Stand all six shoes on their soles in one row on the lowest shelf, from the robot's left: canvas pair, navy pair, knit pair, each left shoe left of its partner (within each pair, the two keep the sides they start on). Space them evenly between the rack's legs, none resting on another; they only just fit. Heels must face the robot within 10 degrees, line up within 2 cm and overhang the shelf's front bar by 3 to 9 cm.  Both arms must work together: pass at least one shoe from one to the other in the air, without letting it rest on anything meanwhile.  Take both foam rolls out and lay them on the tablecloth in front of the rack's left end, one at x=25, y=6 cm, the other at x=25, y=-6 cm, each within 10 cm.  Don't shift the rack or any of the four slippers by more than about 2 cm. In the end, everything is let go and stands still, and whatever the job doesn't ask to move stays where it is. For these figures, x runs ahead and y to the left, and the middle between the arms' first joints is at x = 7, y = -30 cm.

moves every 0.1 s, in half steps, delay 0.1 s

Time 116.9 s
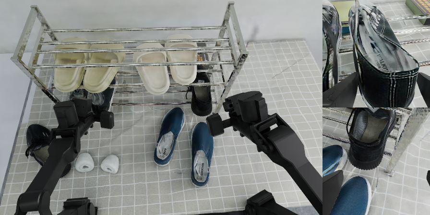C562 R557665339484569570595492529086 L439684354518554582598497480057

hold
hold
hold
L500504502
L500508502
L502506500
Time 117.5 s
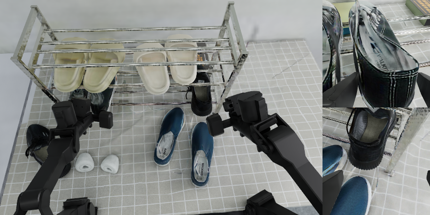C562 R557665339484569570595492529086 L439685355519553583598497479057

L500508500
L500512500
L500510500
L500510498
L500512498
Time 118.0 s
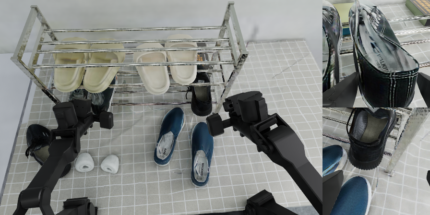C562 R557665339484569570595492529086 L439685355519552583598497479057

L500514498
L500514498
L500500500500500500490
L500500500
hold
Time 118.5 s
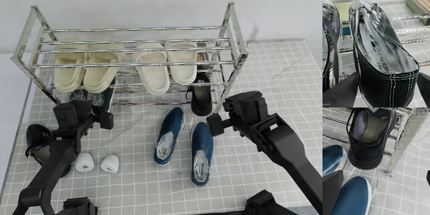C562 R557665339484569570595492529086 L439686355519552583598497479057

hold
hold
hold
L500502500498500500530
L500502500498500500530
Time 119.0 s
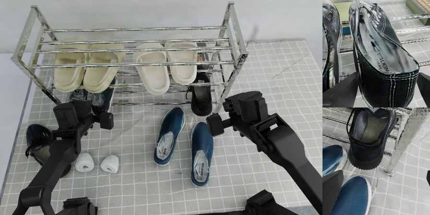C562 R557665339484569570595492529086 L439686355519552583598497479058

L500502500500500500528
L500500500500500500507
L494480474
L487460445
L484452431
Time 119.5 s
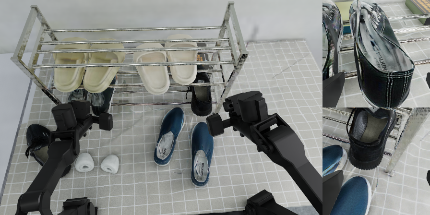C562 R557665339484569571595492529086 L438683350519553583598496480087

L484452431
L481460455488500503500
L479466477478502505500
L479470489472502504500
L475472488470500506500
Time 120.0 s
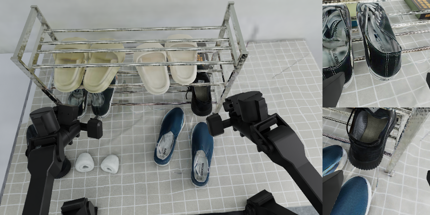C562 R557665339484569571595492529086 L433673340519563575598496479087

L477470489470500506500
L475472488472500506500
L484484493484500503500
L494494498
hold
